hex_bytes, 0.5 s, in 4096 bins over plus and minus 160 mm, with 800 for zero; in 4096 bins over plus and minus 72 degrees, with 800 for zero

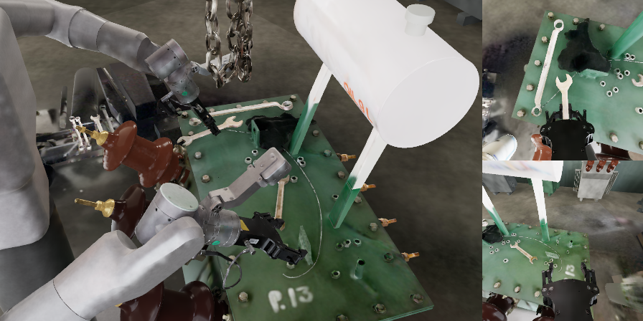R 81 653 544, 73 58 35, 44 -1 -90, 70. L -77 774 1023, 36 91 23, 53 0 -85, 14. Camera 812, 0 66 75, 100 0 0

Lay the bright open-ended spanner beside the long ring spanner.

8008008008008008000007B77FE8DB8058068019C4
